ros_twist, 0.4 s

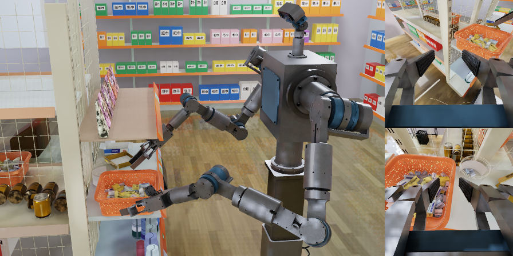R 606 -198 123, 73 11 -67, 13 -99 -1, 45. L 602 212 148, 61 -61 -50, -71 -71 0, 63. Base. Camera 523 1462 886, -10 -93 -34, -99 10 0

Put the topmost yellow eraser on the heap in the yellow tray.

right_twist: {linear: {x: -0.094, y: 0.145, z: 0.000}, angular: {x: -0.05, y: 0.28, z: -0.35}}
right_gripper: {position: 0.053}
left_twist: {linear: {x: 0.000, y: 0.000, z: 0.000}, angular: {x: 0.00, y: 0.00, z: 0.00}}
left_gripper: {position: 0.062}
cmd_vel: {linear: {x: 0.000, y: 0.000}, angular: {z: 0.000}}
